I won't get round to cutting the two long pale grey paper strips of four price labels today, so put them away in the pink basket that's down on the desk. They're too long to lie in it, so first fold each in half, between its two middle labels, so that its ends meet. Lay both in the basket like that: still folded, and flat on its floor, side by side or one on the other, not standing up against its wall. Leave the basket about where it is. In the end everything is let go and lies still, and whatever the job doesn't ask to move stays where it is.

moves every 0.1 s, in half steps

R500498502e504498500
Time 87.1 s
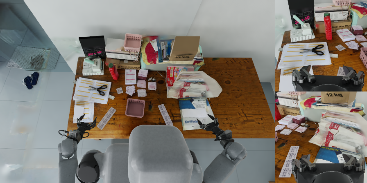C567 R619778319470556577593499537090e584762195 L420779321520556580597501475090e421739175

R499496510500496496500e518492500
R496490520497490490500e540484500
R491486531497484484500e561474505
R483482540496480478500e577464507
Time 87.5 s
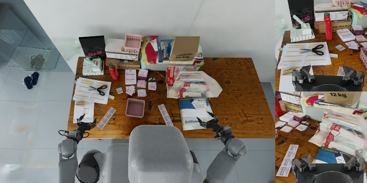C567 R618777324470560574590492543090e592758196 L420779321520556580597501475090e421739175

R476482544494474476500e591454510
R466484547492470473500e604442519
R458488550491468471500e611430526
R444496547489464469500e614418536
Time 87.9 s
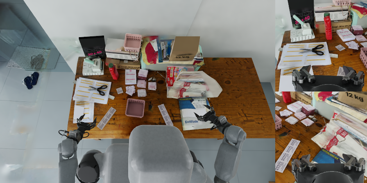C567 R611774334468569565577479560090e611747200 L420779321520556580597501475090e421739175

R435506542487460467500e615406550
R427516535487456467500e612396562
R420528523485454467500e603388575
R416542509483454467500e592382588
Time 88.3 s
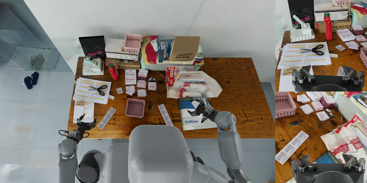C567 R597778340468581549551471581090e632727213 L420779321520556580597501475090e421739175

R415550497483454467500e579378601
R418560481481454468500e564378611
R425566464479454468500e547380620
R436570453479454470500e529386626
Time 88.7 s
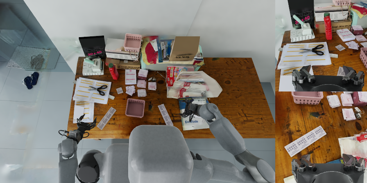C567 R582789337475592530519474595090e643704234 L420779321520556580597501475090e421739175

R447570444479456472500e513394627
R458570435480458474500e497404627
R466568431482460476500e485414624
R482558431484464475500e476424615
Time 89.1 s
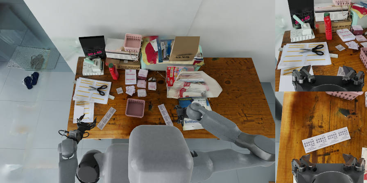C567 R574803325486598513488485598090e643686257 L420779321520556580597501475090e421739175

R488548437484468477500e467436607
R495542438484472481500e464448595
R501536446487474485500e465458579
R504528455489480487500e467468563
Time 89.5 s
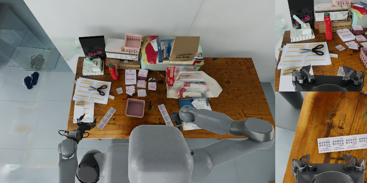C567 R574810314496600502470497595090e637676274 L420779321520556580597501475090e421739175

R505520467493486491500e474478546
R502510480495492494500e484486527
R501504488e493494513
hold
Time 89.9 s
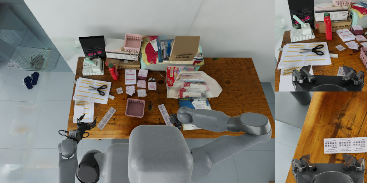C567 R574812311500600499465500594090e634674280 L420779321520556580597501475090e421739175

hold
hold
hold
R498514498500498500460
R496528496500498500460
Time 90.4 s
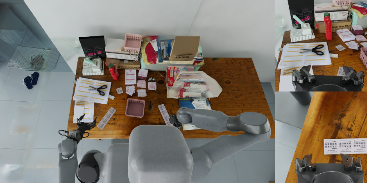C567 R574814311500600500465500594070e633675281 L420779321520556580597501475090e421739175

R495542492500498500460
R495544490500498500464
R497536488498498498476
R499530492498500498488e481506534
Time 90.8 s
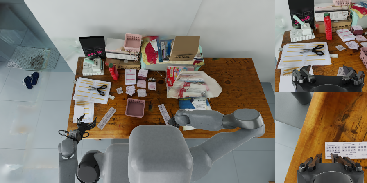C567 R572821309500600500464500593027e631678286 L420779321520556580597501475090e421739175

R500526498e483502530
R504524496
R502520496
R500516498
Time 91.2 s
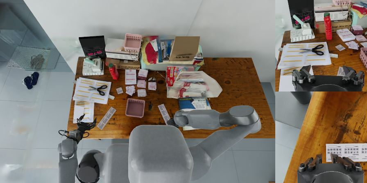C567 R572826309500600499464500593026e629679291 L420779321520556580597501475090e421739175

R502514500
R502510500e487494517
R502510500e484492520
R504510502
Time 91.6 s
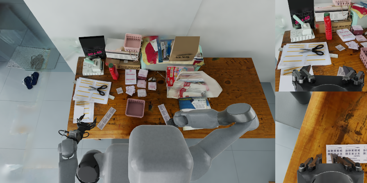C567 R572828309500600500464500593026e627679293 L420779321520556580597501475090e421739175

R504510502
R502506500500498500475
R500502502500498500475
R502502502500500500485
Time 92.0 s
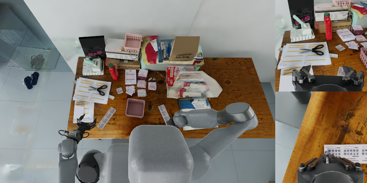C567 R572829309500600499463500593009e626679294 L420779321520556580597501475090e421739175

R502502502500500500493
R502502500500500500493
R502500500500500500493
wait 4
R498480502
R498460504
R492436519
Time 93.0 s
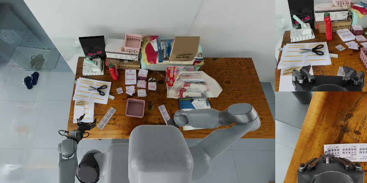C567 R572824309500600499463501593009e627676292 L420779321520556580597501475090e421739175

R489422531
R478420552e484438495
R472424567e471438509
R474442575
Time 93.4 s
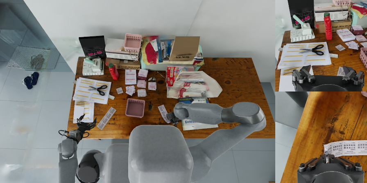C567 R568809318500600498464502593009e624666291 L420779321520556580597501475090e421739175

R473460577
R476472566
R474488567
R472500569e450490551
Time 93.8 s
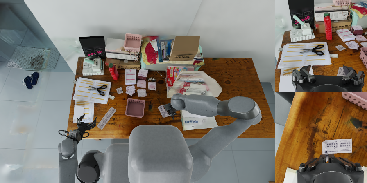C567 R563805332499600499464501593009e618663297 L420779321520556580597501475090e421739175

R474504565e448492549
R475516562
R473530561
R474536552
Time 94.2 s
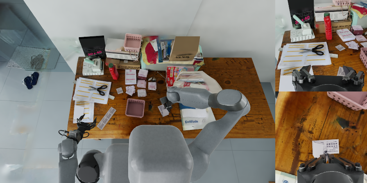C567 R559808344500600500464500593009e609665306 L420779321520556580597501475090e421739175

R478544544
R479554538
R483548530
R485544517
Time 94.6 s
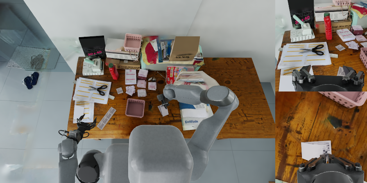C567 R556817352500600500463500593009e603672314 L420779321520556580597501475090e421739175

R489542513
R491538507
R492528505
R492524503
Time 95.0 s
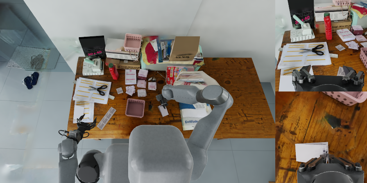C567 R555824354500600500463500593009e600677316 L420779321520556580597501475090e421739175

R494520501
R494518499
R494514499
R494512501
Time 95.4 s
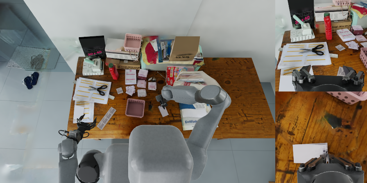C567 R555827354500600499463501593009e600679317 L420779321520556580597501475090e421739175

R494508501
R494504501500500500517
R494500499500500500517
R496500498500500502514
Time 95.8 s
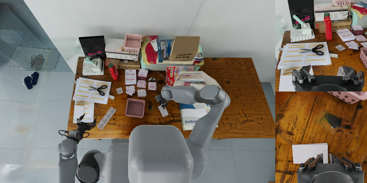C567 R555828354500600499463501593022e599680318 L420779321520556580597501475090e421739175

R496500498
hold
hold
hold
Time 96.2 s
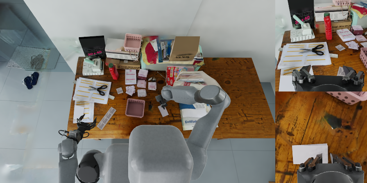C567 R555828354500600499463500593025e599680318 L420779321520556580597501475090e421739175

R496504502
R497506506
R497508508
R498506504500500500476
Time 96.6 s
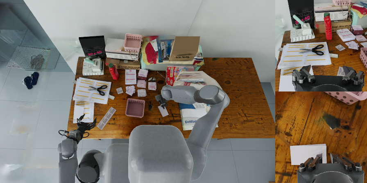C567 R554829355499600500464500593020e599680318 L420779321520556580597501475090e421739175

R498502500500500498476
R498500500500500500486
R498500500500498500493
R500500500500500500493
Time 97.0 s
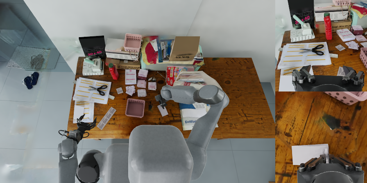C567 R554829355500600500463500593009e598681318 L420779321520556580597501475090e421739175

R502500500500500500493
hold
hold
hold
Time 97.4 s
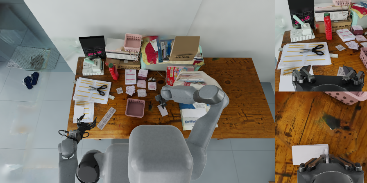C567 R554829355500600499463500593009e598681318 L420779321520556580597501475090e421739175

hold
hold
hold
hold
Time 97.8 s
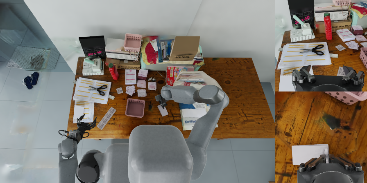C567 R554829355500600500463500593009e599681318 L420779321520556580597501475090e421739175

hold
hold
hold
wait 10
R500476498
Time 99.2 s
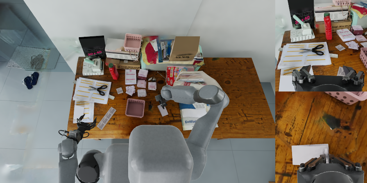C567 R554828354500600499463501593009e599679318 L420779321520556580597501475090e421739175

R502450496
R500426500502492502493
R498414498503484506493
R492416501503476508493
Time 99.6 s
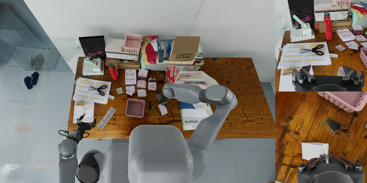C567 R553814353497600499455499589009e603670313 L420779321520556580597501475090e421739175

R490422503503470510493
R482428502503468510493
R478430502503468510493
R466434503501468512493
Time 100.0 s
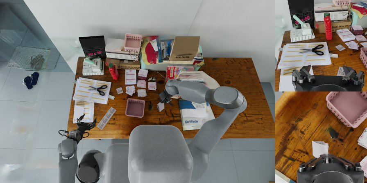C567 R549800352490599498435495576009e606662308 L420779321520556580597501475090e421739175

R458438506501468512493
R447448509503468512493
R441456511505468512493
R435466510503466510493
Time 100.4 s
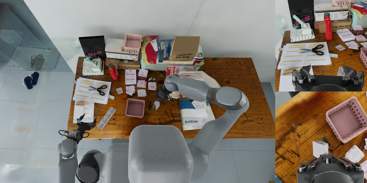C567 R538791353482598496420488558009e605658307 L420779321520556580597501475090e421739175

R431470510503466510493
R429480510503466510493
R427488510503466510493
R430496508501470510493
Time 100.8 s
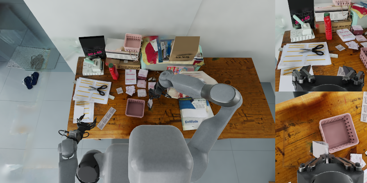C567 R525787354476597492409481537009e599659311 L420779321520556580597501475090e421739175

R438500507501474508493
R452502506501478506493
R470500505500488504493
R474500504500492504493
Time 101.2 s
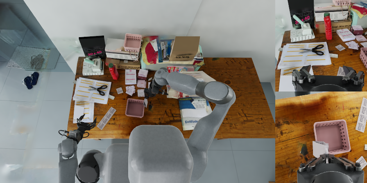C567 R517786355473596489406477525009e595661314 L420779321520556580597501475090e421739175

R474500504500490504493e495518510
R472502502502490504493e495520510
R476502502500492504493
R482500500500492502493
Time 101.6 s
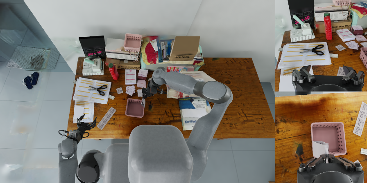C567 R513787355472595487405475518009e594663316 L420779321520556580597501475090e421739175

R484500503500494502493
R484500501500494502493
R486500503500496502493
R484500501500496502493e503516506
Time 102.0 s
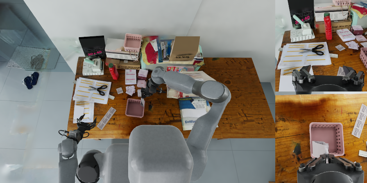C567 R511787356472595486405474515009e592664317 L420779321520556580597501475090e421739175

R486500503500496502493e505518506
R490500501
R496500502
hold
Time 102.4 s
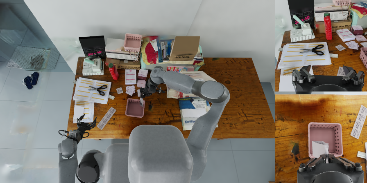C567 R510787356471595486405473513009e593667318 L420779321520556580597501475090e421739175

hold
R494530497502500500493
R487558493504498498493
R488554483
R484554483502500496493
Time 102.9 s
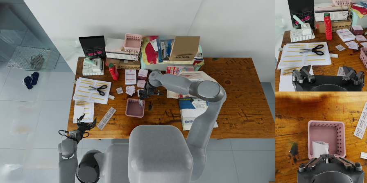C567 R508795356472595488404474513009e591670320 L420779321520556580597501475090e421739175

R481564492503502494493
R483550485
R465538491502498498493
R446536501504500498493
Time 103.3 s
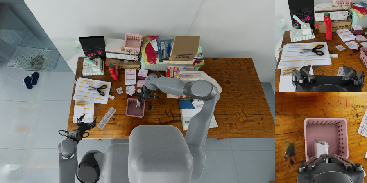C567 R503804355475596491404476513009e585675323 L420779321520556580597501475090e421739175

R431540492504498496493
R453526494
R459532492e473540512
R458544500e471556515
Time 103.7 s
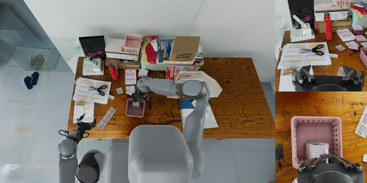C567 R494811355477597493403478512009e577681326 L420779321520556580597501475090e421739175

R453550492498500498493
R467546491
R475540492
R486534495e496546502
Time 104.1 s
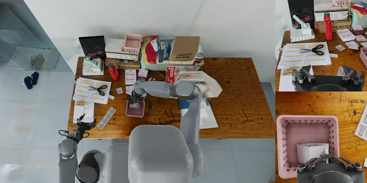C567 R489820354478597492403479512009e571689328 L420779321520556580597501475090e421739175

R490528497e502546500
R490520495
R496516498
R498514500
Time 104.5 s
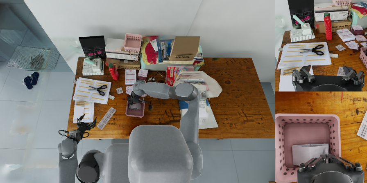C567 R488823354478597492403479512009e572695328 L420779321520556580597501475090e421739175

R498514498e506528497
R498512496e508532497
R496512496
R498512500
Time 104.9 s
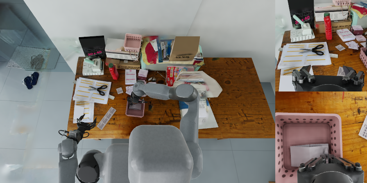C567 R488826354478597492403479512009e573699328 L420779321520556580597501475090e421739175

R498510500
R498504500
Re504514498
Re504514498
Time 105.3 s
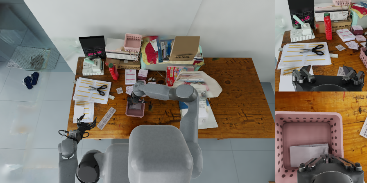C567 R488827354478597492403479512009e573700328 L420779321520556580597501475090e421739175

R498502498
R500502500
R500500500
hold
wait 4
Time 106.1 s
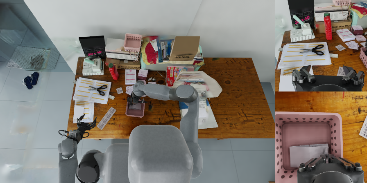C567 R487827354478597492403479512009e574701328 L420779321520556580597501475090e421739175

R500500500500500498514
R500500500500500498510
R496500500500500500508
hold
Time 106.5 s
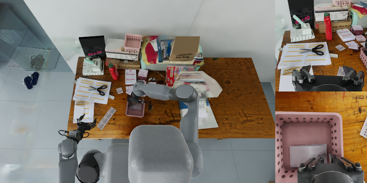C567 R488827354479597492403480512018e573701328 L420779321520556580597501475090e421739175

hold
hold
L502508498496492498492
L503516494490484497492
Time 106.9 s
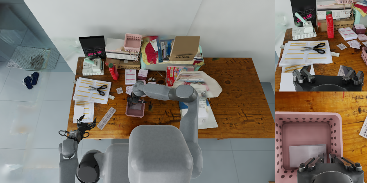C567 R487827354479597492403480512018e574700328 L419781320516559579598500480085e421739175

R504474496 L511520493485478493486e504504502
R505448493 L512524495483474491491e432452500
R508428499e538468495 L515524493485478493487
R512422501e539468493 L515528485484484495491
